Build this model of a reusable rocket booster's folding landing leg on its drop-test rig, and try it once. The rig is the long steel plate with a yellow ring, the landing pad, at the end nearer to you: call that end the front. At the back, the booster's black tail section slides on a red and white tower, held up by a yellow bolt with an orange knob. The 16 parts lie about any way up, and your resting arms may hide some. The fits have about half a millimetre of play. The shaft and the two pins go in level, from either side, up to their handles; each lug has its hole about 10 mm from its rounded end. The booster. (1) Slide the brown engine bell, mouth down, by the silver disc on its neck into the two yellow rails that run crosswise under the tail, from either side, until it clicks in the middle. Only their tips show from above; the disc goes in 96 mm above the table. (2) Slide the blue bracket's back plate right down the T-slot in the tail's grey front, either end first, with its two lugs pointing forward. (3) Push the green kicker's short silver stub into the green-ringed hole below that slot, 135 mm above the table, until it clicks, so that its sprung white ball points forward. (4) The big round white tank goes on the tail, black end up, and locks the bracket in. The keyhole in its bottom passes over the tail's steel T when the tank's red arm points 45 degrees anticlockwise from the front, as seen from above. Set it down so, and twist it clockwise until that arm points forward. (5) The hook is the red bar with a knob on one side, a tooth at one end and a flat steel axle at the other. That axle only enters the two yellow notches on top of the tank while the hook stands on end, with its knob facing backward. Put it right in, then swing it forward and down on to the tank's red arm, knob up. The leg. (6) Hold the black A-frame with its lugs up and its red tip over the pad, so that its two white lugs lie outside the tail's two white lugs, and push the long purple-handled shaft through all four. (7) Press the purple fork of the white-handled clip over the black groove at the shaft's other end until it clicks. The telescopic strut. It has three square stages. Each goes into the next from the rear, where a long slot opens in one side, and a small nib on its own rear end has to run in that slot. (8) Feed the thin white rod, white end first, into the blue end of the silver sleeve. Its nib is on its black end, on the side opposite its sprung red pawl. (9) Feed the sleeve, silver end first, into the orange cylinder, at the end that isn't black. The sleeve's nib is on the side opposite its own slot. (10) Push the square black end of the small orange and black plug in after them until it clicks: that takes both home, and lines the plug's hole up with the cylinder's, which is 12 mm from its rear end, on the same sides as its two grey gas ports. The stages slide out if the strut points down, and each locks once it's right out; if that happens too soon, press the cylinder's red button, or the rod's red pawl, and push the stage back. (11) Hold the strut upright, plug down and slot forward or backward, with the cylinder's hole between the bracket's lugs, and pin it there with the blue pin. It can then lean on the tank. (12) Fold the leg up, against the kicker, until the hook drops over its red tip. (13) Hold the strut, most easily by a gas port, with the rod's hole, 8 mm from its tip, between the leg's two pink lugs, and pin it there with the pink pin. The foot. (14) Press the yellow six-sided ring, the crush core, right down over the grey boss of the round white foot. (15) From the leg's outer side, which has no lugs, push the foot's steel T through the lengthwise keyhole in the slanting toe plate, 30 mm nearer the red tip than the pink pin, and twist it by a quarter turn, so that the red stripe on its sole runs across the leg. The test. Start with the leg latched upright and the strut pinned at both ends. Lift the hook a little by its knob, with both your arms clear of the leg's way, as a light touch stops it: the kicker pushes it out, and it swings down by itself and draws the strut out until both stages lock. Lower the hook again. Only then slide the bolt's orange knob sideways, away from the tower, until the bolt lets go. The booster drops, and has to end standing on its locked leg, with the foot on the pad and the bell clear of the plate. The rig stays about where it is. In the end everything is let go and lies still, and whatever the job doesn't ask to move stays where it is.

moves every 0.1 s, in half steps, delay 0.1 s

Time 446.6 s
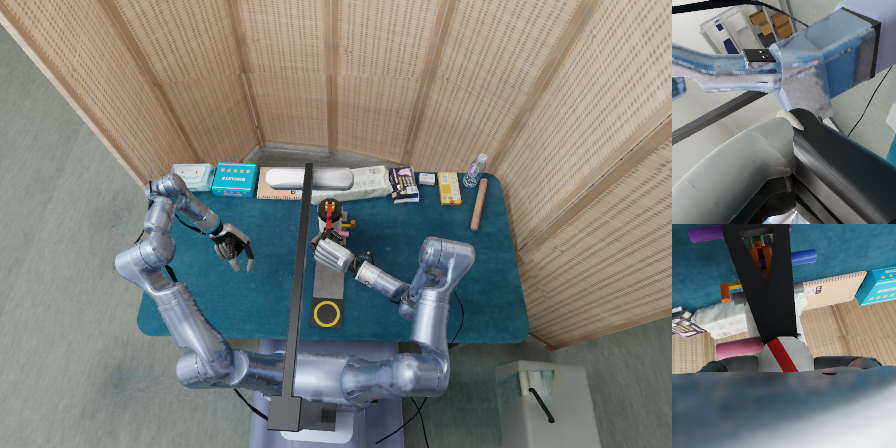C562 R493750370494565576401485505042e554683329 L433750345547515413534588533044e404675325

R500500500499494472490
R500500500499494472490
R500500500499494470490
R500500500499494470490
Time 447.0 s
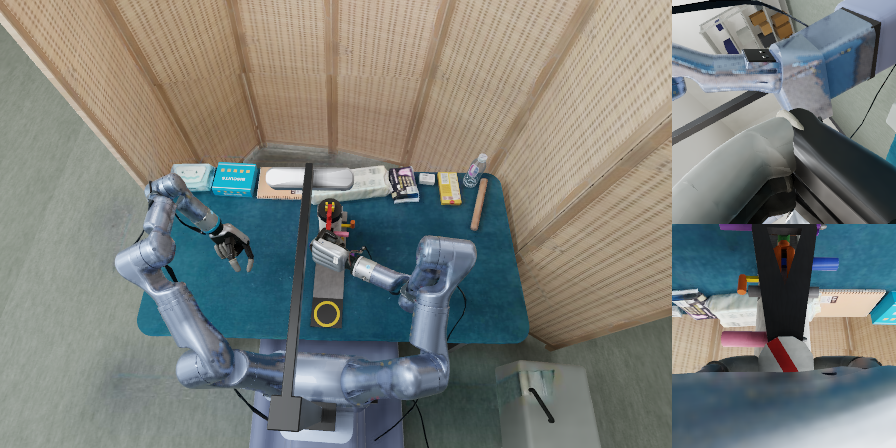C562 R493750370504566575400505500042e550670323 L433750345547515413534588533044e404675325

R500500500499494472490
R502500500499494472490
R502500500499494470490e464454458
R500500502501494469490e462460456
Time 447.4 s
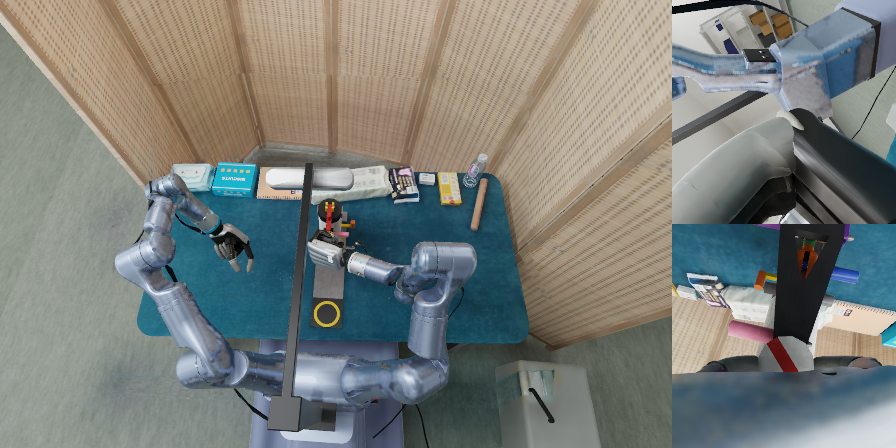C562 R493750370512566574403522497042e545661316 L433750345547515413534588533044e404675325

R500500502501494469490
R502500500499494470490
R502500500501492469490
R502502502501492469490
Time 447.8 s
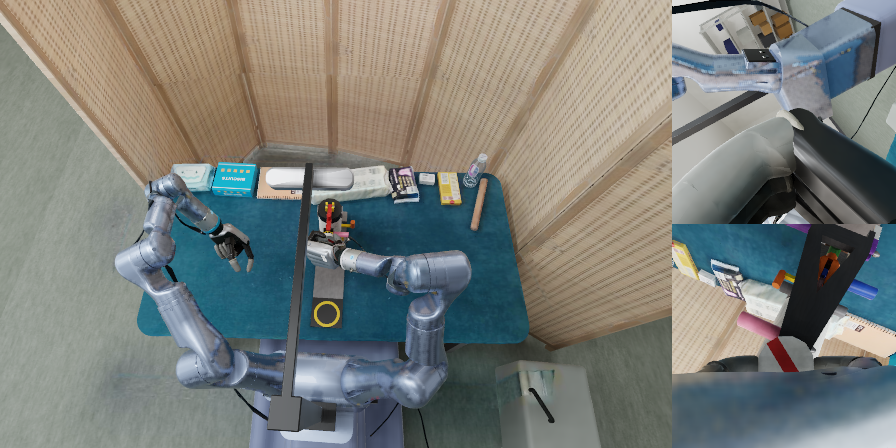C562 R492750369524562574411544492042e538653307 L433750345547515413534588533044e404675325

R502500502501494469490
R502500502501492469490
R502500502501492469490
R502500502502492467490
